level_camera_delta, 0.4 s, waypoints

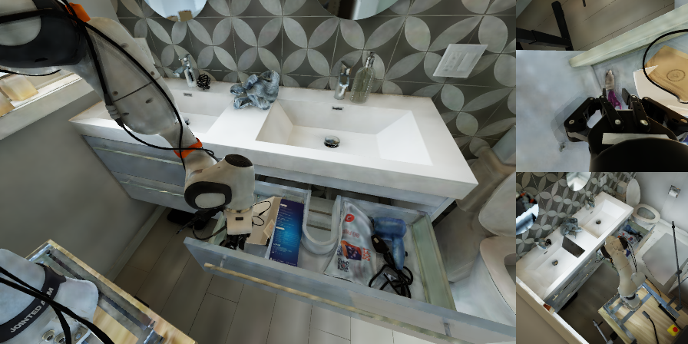R -105 674 298, -12 96 -25, 58 28 77, 42. Camera 451, -4 71 70, 100 5 0

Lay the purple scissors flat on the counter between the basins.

R498505501500499500499
